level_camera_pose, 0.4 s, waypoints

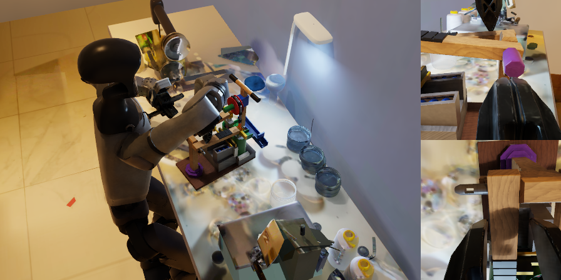R -19 853 772, -5 100 -7, -53 3 84, 29. L -96 875 862, 54 1 -84, -84 -3 -54, 0. Camera 1028, 0 75 67, 100 0 0
R495713443495600493447503584029 L476719465554501416416497446000

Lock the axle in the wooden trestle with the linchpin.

R496711442497600492447505585028 L482729469555520419421483442015
